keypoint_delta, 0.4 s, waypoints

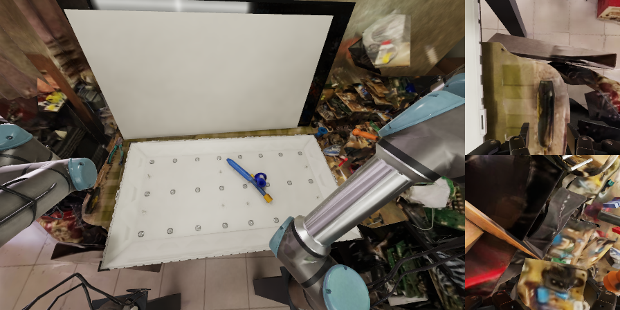R 755 537 590, -9 98 18, -90 0 -43, 78. L -501 672 274, 0 100 0, -100 0 -7, 48. Camera 751, 6 82 57, 100 -7 0

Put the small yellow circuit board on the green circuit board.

R499528512489501495510501506 L501500500504500502495500501
